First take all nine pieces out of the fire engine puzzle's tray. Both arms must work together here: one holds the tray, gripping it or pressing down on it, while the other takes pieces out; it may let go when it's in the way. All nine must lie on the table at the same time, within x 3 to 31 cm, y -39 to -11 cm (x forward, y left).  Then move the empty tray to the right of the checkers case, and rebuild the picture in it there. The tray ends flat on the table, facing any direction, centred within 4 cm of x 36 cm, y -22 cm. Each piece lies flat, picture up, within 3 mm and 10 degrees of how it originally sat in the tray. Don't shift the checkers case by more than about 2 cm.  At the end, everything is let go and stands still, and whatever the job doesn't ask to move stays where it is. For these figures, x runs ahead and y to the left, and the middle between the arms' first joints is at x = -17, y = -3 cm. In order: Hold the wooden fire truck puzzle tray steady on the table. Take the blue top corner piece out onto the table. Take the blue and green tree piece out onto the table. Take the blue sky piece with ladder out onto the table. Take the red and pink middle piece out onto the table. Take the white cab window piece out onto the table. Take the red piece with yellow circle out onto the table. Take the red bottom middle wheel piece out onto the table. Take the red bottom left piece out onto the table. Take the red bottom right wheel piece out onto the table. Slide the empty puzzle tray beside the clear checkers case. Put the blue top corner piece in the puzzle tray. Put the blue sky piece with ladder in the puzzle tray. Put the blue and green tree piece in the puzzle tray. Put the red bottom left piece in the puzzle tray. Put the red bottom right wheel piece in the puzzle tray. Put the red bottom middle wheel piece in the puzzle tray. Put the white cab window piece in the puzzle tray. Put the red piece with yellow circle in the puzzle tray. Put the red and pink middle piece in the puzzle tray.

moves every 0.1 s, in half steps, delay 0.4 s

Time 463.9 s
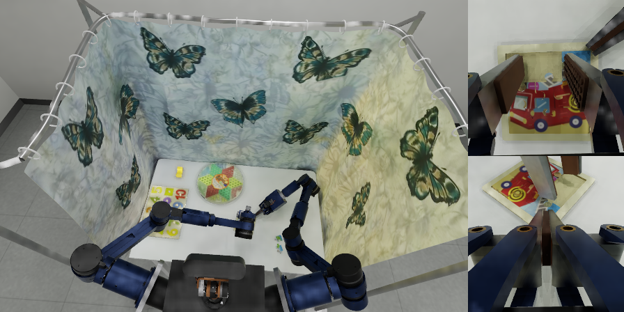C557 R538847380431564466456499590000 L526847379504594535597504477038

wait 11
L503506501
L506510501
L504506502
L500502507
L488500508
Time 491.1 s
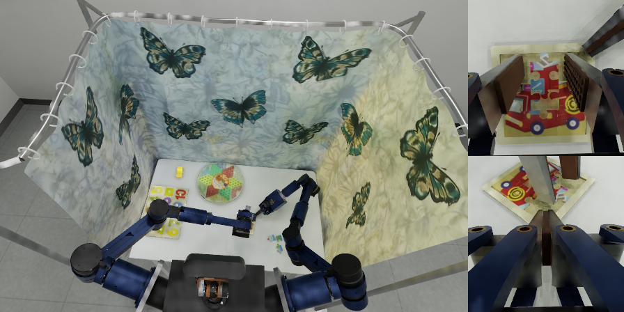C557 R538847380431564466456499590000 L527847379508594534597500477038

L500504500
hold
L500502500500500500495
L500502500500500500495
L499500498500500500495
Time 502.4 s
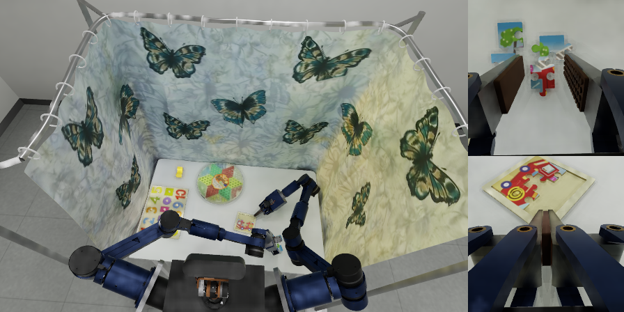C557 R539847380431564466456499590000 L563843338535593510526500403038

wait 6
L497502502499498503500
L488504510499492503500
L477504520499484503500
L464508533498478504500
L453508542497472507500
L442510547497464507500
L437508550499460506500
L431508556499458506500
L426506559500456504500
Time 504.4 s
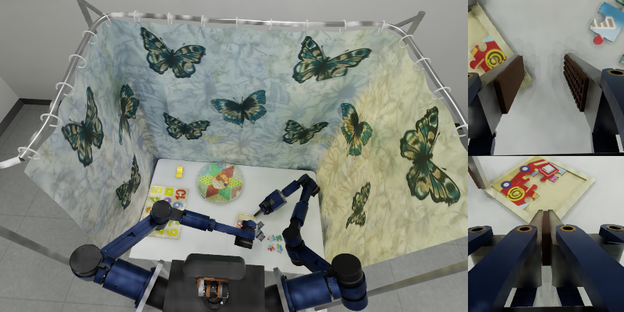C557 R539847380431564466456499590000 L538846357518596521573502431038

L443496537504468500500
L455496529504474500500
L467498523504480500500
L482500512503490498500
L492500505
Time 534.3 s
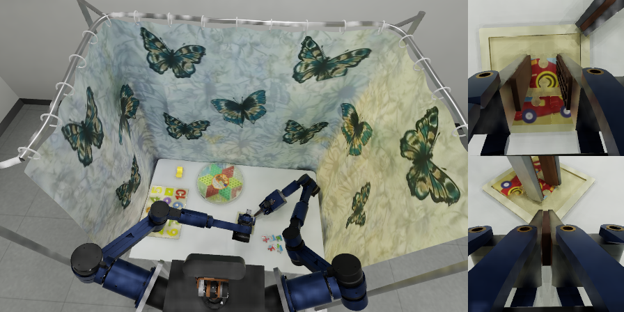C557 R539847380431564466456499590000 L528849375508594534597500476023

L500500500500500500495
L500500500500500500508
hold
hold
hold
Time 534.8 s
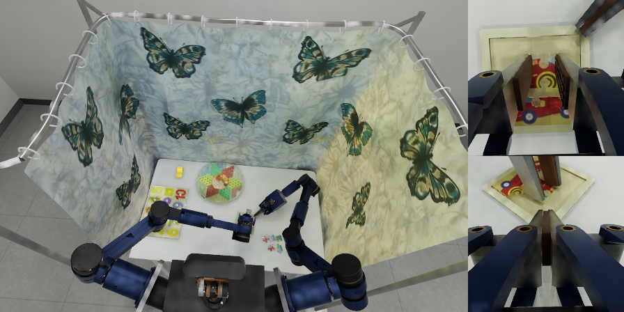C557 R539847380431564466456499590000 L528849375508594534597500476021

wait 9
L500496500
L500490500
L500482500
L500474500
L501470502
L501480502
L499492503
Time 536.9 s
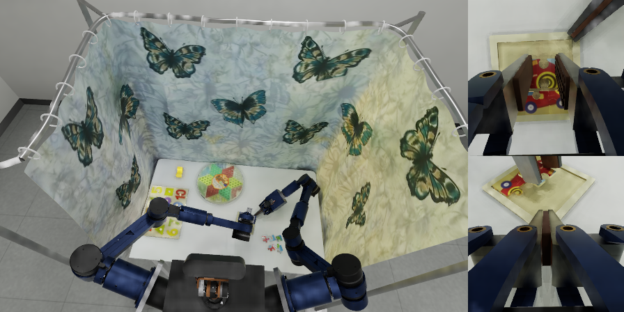C557 R539847380431564466456499590000 L528843374509594533597500475021

L510502486498512501500
L521502474498522501500
L531504463497534502500
L536506453497542502500
L541504445497548502500
L544504436497552499500
L545502433499554498500
L543502434499554498500
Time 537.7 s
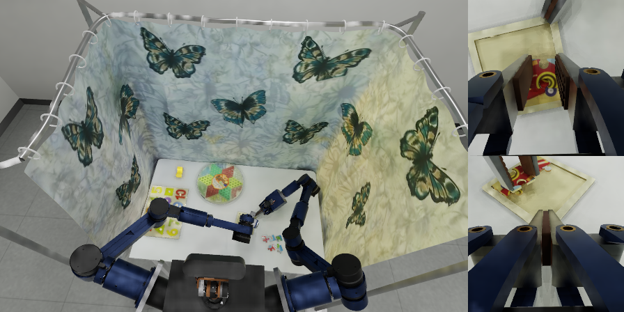C557 R539847380431564466456499590000 L533844368514595529590501456021

L541500435499552498500
L538498437501548497500
L532498443502542496500
L525498453502536496500
L518498465501526497500
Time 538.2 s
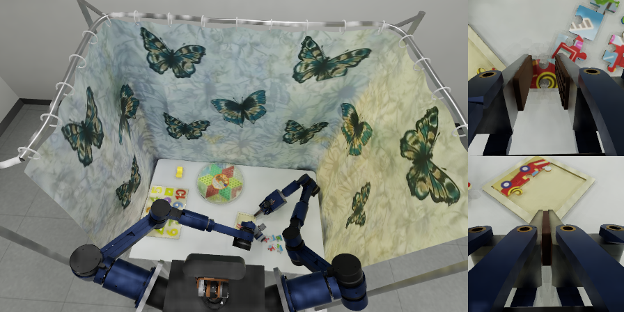C557 R539847380431564466456499590000 L545845351526595518557500418021

L511498481502514499500
L505500492
hold
hold
hold
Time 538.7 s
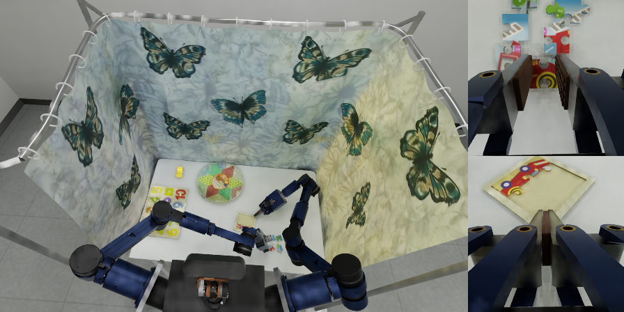C557 R539847380431564466456499590000 L552844339533594510527500404021

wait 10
L500508500
L500514500
L500516500
L500516500
L501512497
L501510497
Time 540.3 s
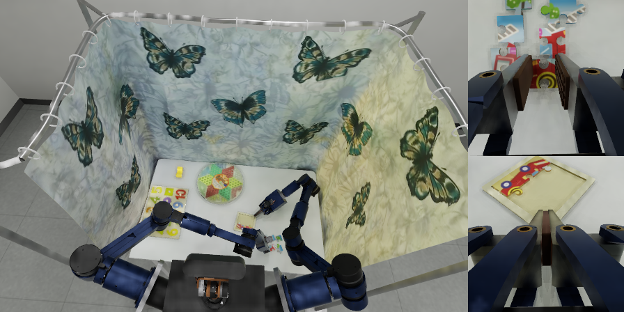C557 R539847380431564466456499590000 L552845339533594510526501404021

L500510500
L500506500500500500518
L500502500500500500518
L500500500500500500513
hold
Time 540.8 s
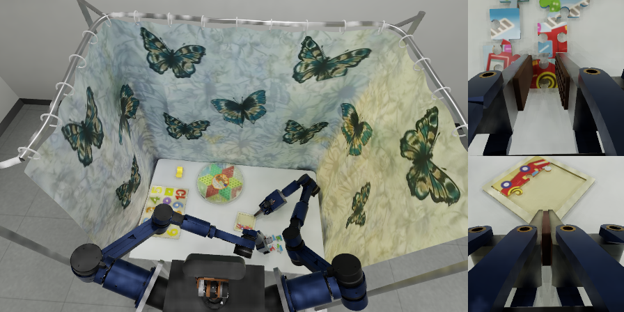C557 R539847380431564466456499590000 L552848339533594510526501404021

hold
hold
hold
L500494500
L500488500
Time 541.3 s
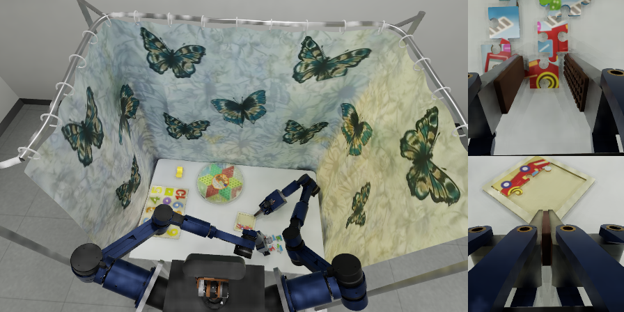C557 R539847380431564466456499590000 L552849339533594510526501404038

L500478500
L500472500
L501474502
L499488503
hold
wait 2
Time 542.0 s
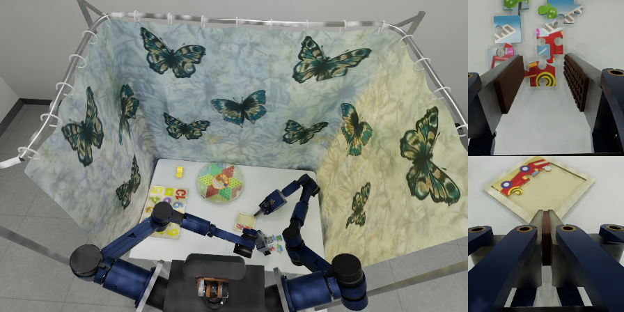C557 R539847380431564466456499590000 L552844338533594510526501403038

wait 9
L499500503498498501500
L489502509498490501500
L479504519499480503500
L468508528499472506500
L461508535497464507500
L455508541499458506500
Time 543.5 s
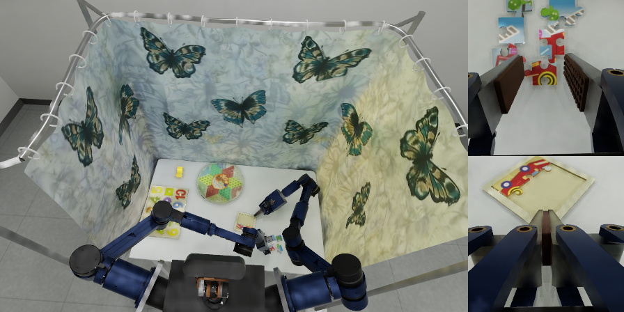C557 R539847380431564466456499590000 L552843339533594510528500404038

L450508544500452504500
L447506546500450504500
L443504549502450503500
L443502549504450502500
L446502545506452501500
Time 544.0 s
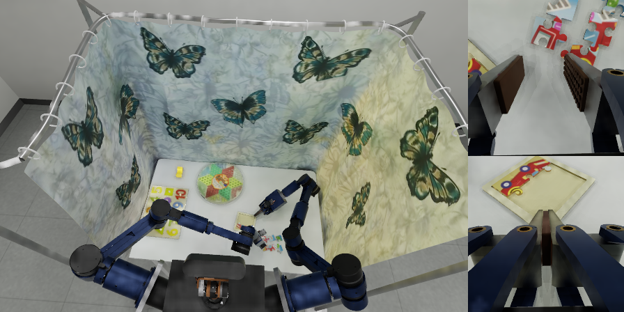C557 R539847380431564466456499590000 L542845348524596518558501419038

L451500541507454500500
L456498535506460498500
L465496530506468498500
L474498522504476500500
L484498513502486499500
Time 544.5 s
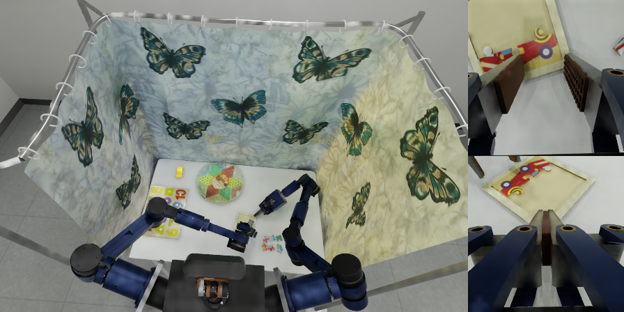C557 R539847380431564466456499590000 L527846360511595529589504455038

L493500504
hold
hold
hold
hold
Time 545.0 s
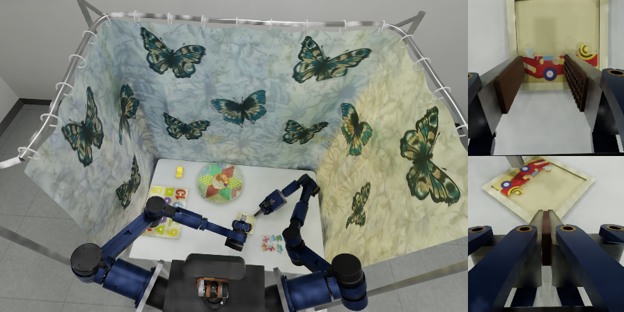C557 R539847380431564466456499590000 L520846366504594534597504477038

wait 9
L499510506
L498518511
L497516507
L498510501
L503506508
L505502516
L505500518
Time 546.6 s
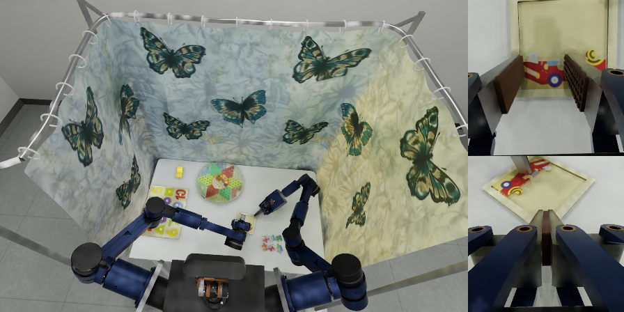C557 R539847380431564466456499590000 L519848368504594534597504477038

L505500518
L503498512
L504498509
L504500514
L504500514
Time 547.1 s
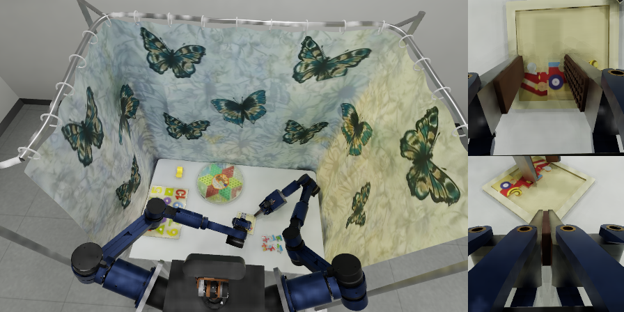C557 R539847380431564466456499590000 L520849371504594535597504477038

L502496506
L501492502
L504494500
L508498497501500497500
L508498497
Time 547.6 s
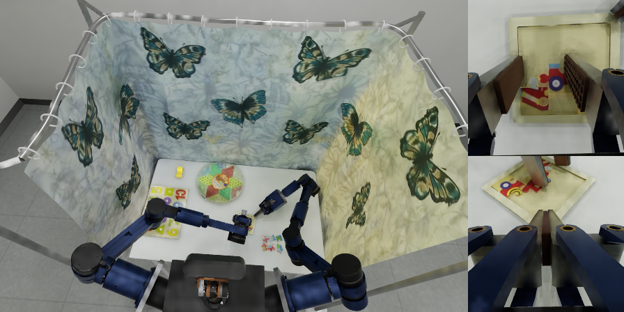C557 R539847380431564466456499590000 L521848374504594535597504477038

L507498496
L507498496499500498500
L506498498
L504498500
L504500500
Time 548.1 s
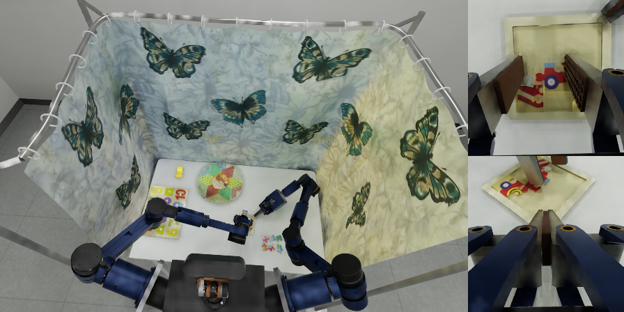C557 R539847380431564466456499590000 L522848373505594534597503477038

L505500497499500498500
L505498497
L504498500
L504500500501500497500
L505500497
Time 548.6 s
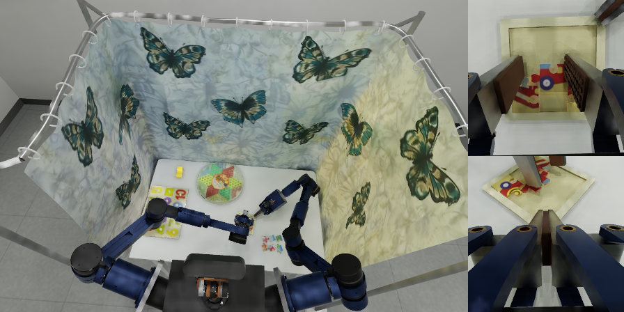C557 R539847380431564466456499590000 L523847373506594534597502477038

L503498498
hold
L502502499
L502504499
L500504500
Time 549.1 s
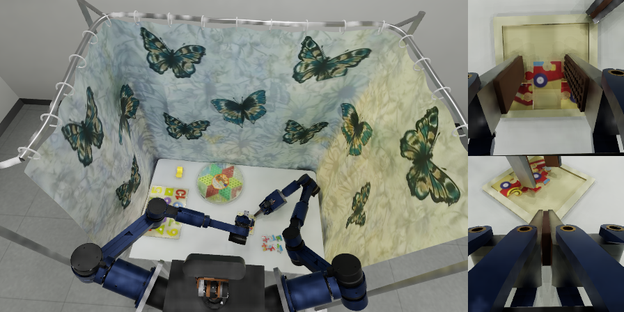C557 R539847380431564466456499590000 L524847372507594534597500477038

hold
hold
hold
hold
hold
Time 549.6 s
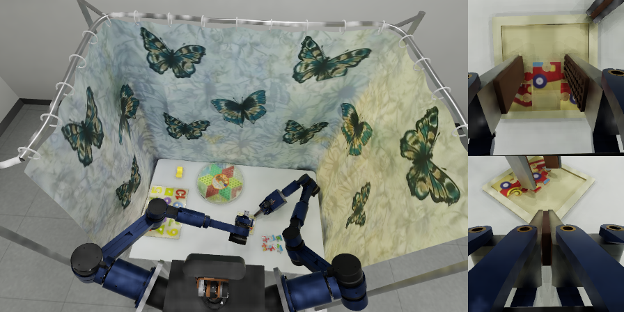C557 R539847380431564466456499590000 L525847372507594534597500477038

L502500499
L503502498
L504502500500502500500
L504502500
L502504499
L501504497
hold
L500500500500502500495
L500500500500502500495
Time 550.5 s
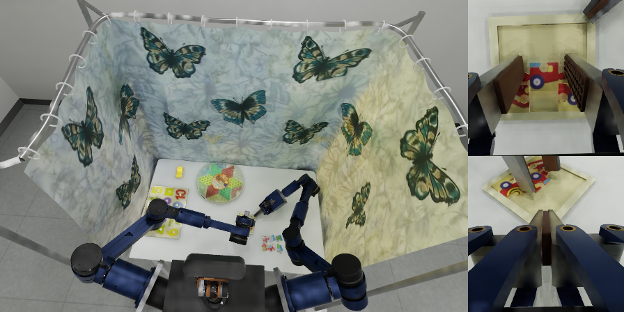C557 R539847380431564466456499590000 L525848372508594534597500477038

L502502499500500500495
L500500500500500500495
L500500500500500500495
L500500500500500500495
L500500500500500500495
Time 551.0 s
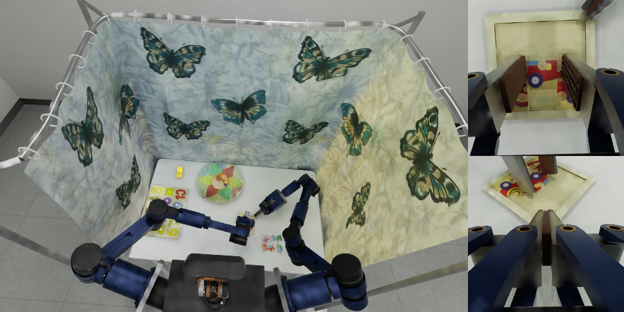C557 R539847380431564466456499590000 L526848372508594534597500476033

L500500500500500500495
hold
hold
hold
hold
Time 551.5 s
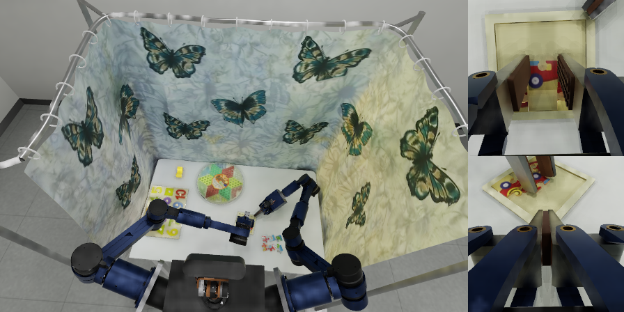C557 R539847380431564466456499590000 L526848372508594534597500476025

L500502500
L500504500
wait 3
L500500500500500500495
L500500500500500500495
L500502500500500500495
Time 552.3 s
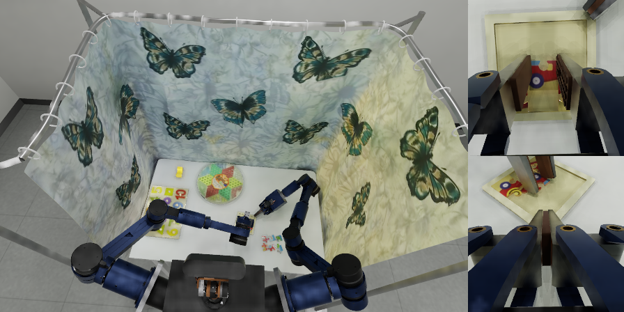C557 R539847380431564466456499590000 L526849372508594534597500476024

L500502500500500500495
L500500500500500500495
L500500500500500500495
L500500500500500500508
hold
hold
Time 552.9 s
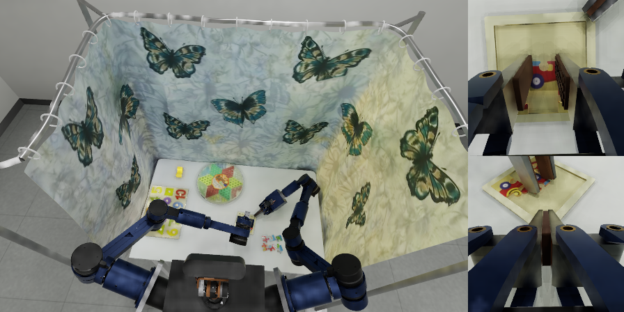C557 R539847380431564466456499590000 L526849372508594534597500476021

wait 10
L500496500
L500490500
L500480500
L500474500
L499472503
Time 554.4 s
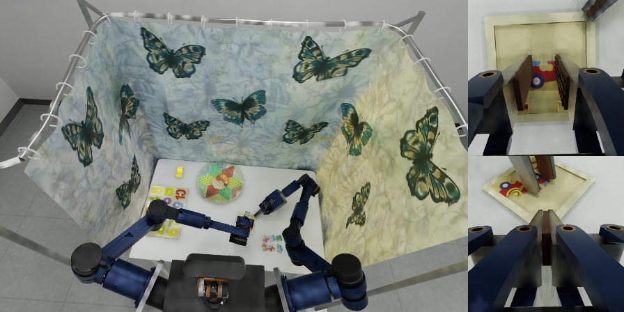C557 R539847380431564466456499590000 L526849372508594534597500476021

L499480503
L501492502
hold
hold
hold
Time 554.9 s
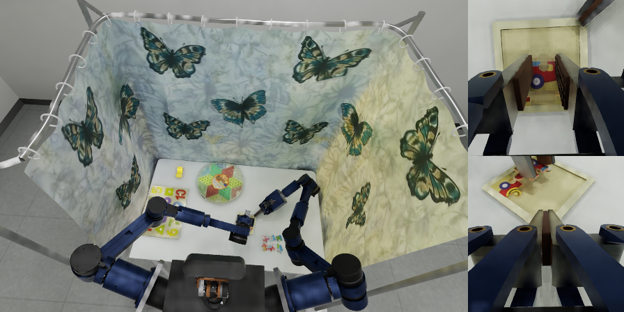C557 R539847380431564466456499590000 L526844372508594534597500475021

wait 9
L501500497500502500500
L507502488498512501500
L516504478497524502500
L523504466496532500500
L528504458496542500500
L531506452497548502500
L532506446498552501500
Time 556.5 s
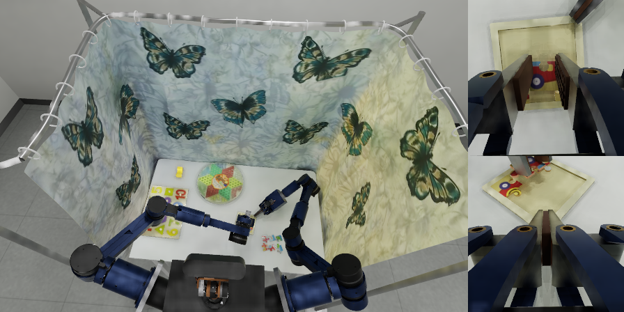C557 R539847380431564466456499590000 L527843370510594533595501469021

L533502441499554498500
L532500439499554498500
L529500441499552498500
L525498443501548497500
L522498450502542496500
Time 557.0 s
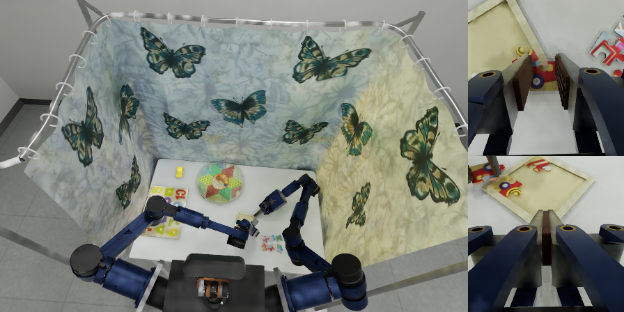C557 R539847380431564466456499590000 L535844357521595523573501431021

L519498459502536496500
L513498468501526497500
L507498481501514497500
L503498493
hold
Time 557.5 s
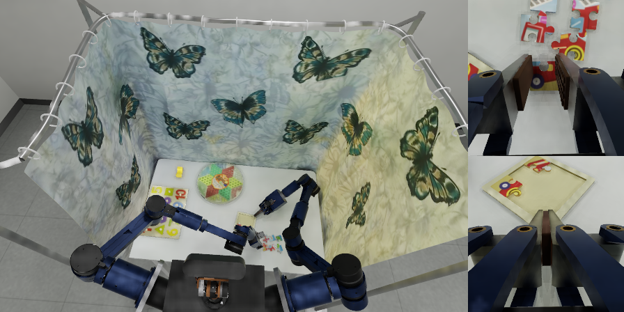C557 R539847380431564466456499590000 L542844343531594512535501406021

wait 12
L500510500
L500516500
L499518498
L499516498
L499510498
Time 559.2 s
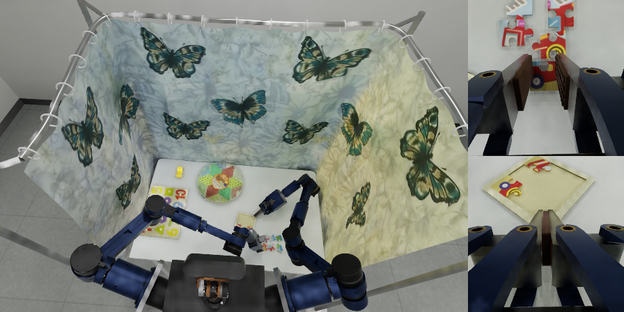C557 R539847380431564466456499590000 L544844339534594509526500403021

L500508500
L500510500
L500506500500500500518
L501502497498500501518
L502500499500500500513
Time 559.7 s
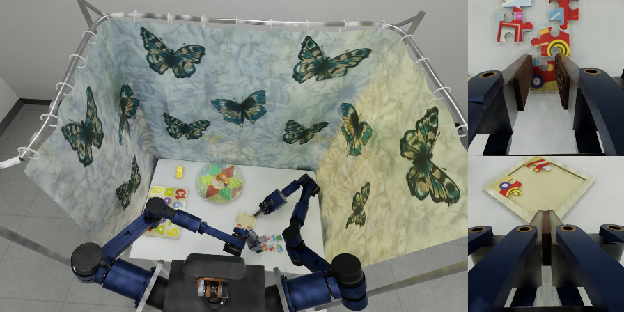C557 R539847380431564466456499590000 L543848339534594509526500404021

hold
hold
hold
hold
L500494500
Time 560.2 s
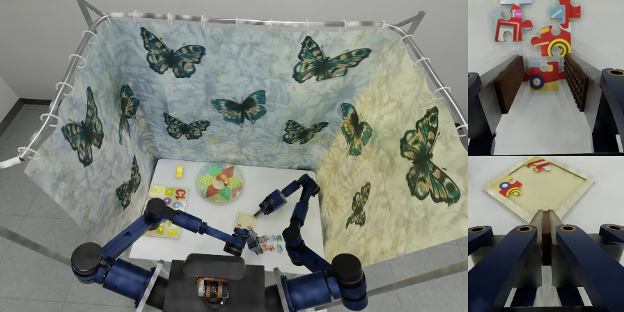C557 R539847380431564466456499590000 L544849340533594509526500403038

L500488500
L500478500
L498472501
L499476503
L501488502
hold
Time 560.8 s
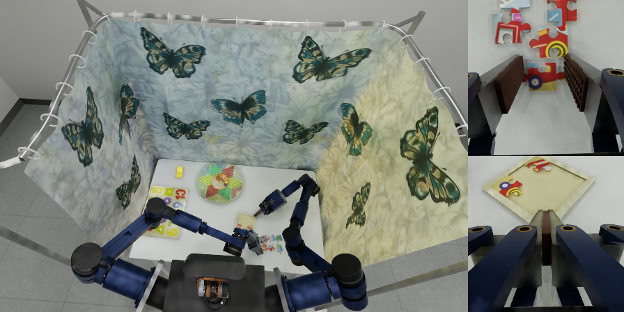C557 R539847380431564466456499590000 L544847339534594509526500403038

hold
hold
hold
hold
hold
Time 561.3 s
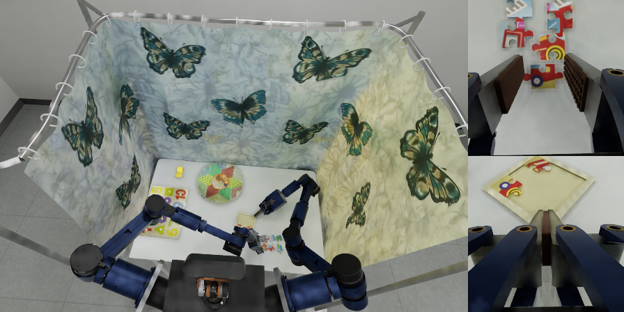C557 R539847380431564466456499590000 L544843339534594509526500403038

L497500502499498503500
L490502511499490503500
L481504522499480503500
L471508528498472504500
L463510536499464506500
L456508543499456506500
L451508546499452506500
L447506551500450504500
L447504551502448503500
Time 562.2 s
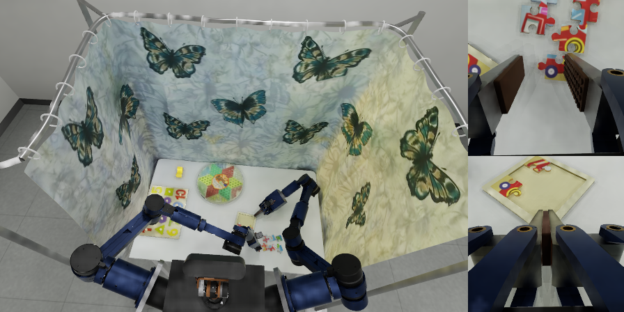C557 R539847380431564466456499590000 L539844344529595514543500410038

L446504549504450502500
L448502545506452501500
L452500540507454500500
L458498534506460498500
L464498528504468500500
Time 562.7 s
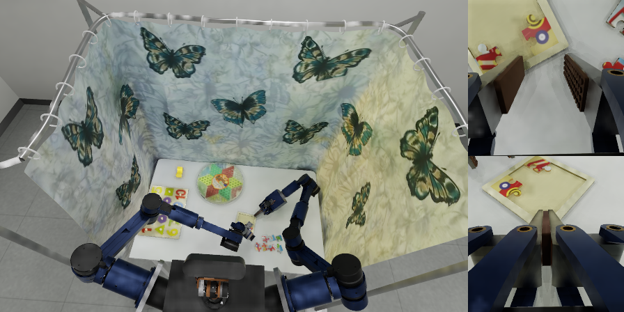C557 R539847380431564466456499590000 L525846357516596525580502440038

L472498523504476500500
L486500511502488499500
L495500503
L499500503
hold
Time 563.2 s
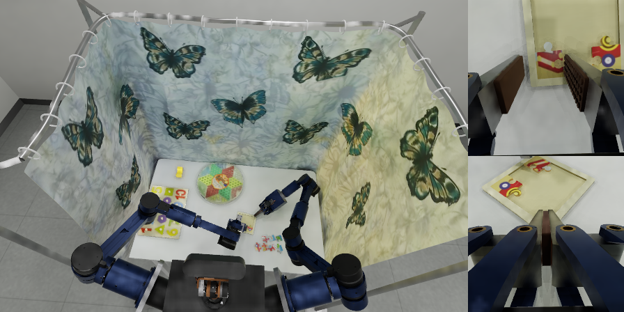C557 R539847380431564466456499590000 L514846366505594534596504473038

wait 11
L498510504
L497520507
L498516504
L498510501
L509506506
L518502510
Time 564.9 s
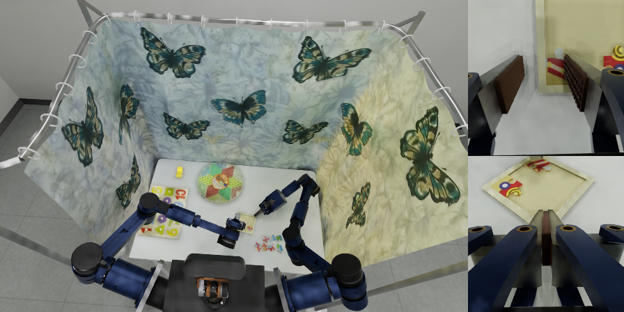C557 R539847380431564466456499590000 L512847369504594534597504477038

L513500506
L512500507
L513500509
L513500509
L512500507
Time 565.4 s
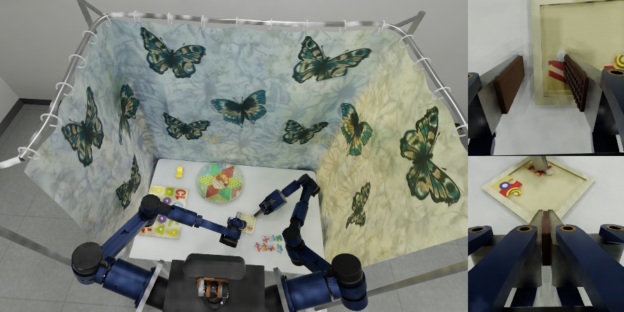C557 R539847380431564466456499590000 L514849371504594535597504477038

L513500506
L513500506
L510500505
L505496504
L502492499
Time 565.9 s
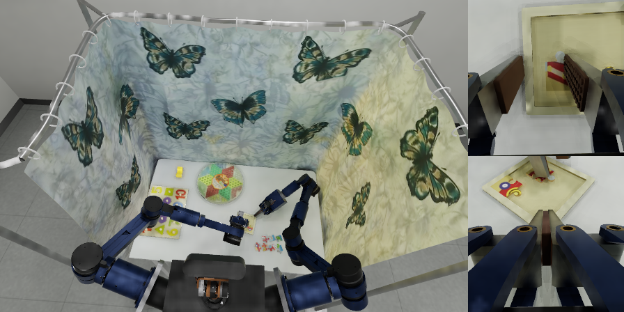C557 R539847380431564466456499590000 L517849373504594535597504477038

L503494498502498499500
L506498498
L506498498499500498500
L508498497
L506498498499500498500
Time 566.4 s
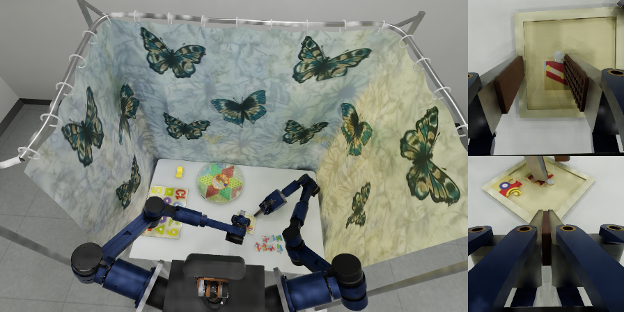C557 R539847380431564466456499590000 L519848373504594534597504477038

L504498500
L503500498501500497500
L503500498
L503498498
L506498498499500498500
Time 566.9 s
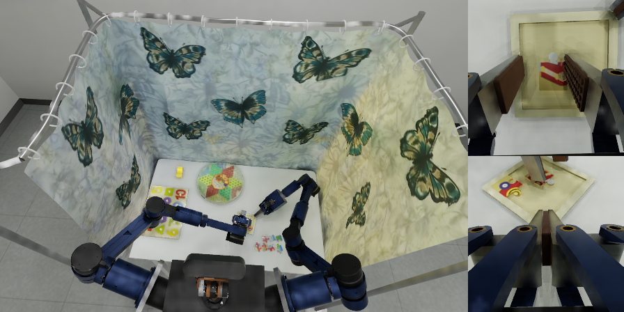C557 R539847380431564466456499590000 L520848373505594534597503478038

L506500498
L503500498
L502498499499500498500
L502502499
L500504500
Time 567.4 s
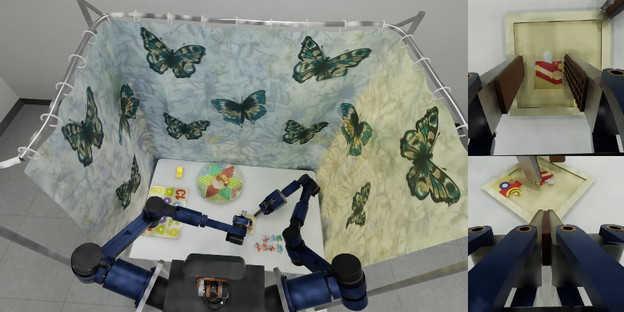C557 R539847380431564466456499590000 L521847372507594534597501477038

hold
hold
hold
hold
hold
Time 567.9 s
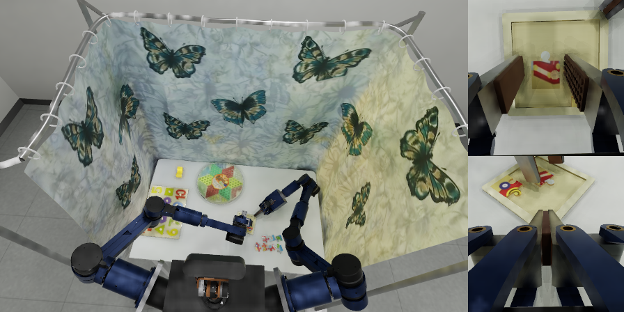C557 R539847380431564466456499590000 L522847372508594533597500477038

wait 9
L503502501
L503504501
L503504501500502500500
hold
L500502500
L502504499
L500504500500502500495
L500500500500502500495
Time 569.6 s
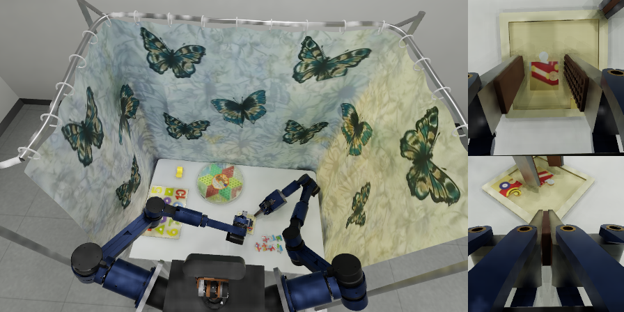C557 R539847380431564466456499590000 L522848372508594533597500477038

L501500497500500500495
L500500500500500500495
L500500500500500500495
L500500500500500500495
L500500500500500500495
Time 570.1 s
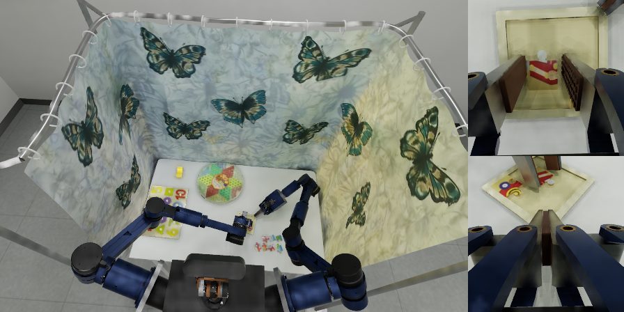C557 R539847380431564466456499590000 L523849372508594533597500476033

L500500500500500500495
hold
hold
hold
hold
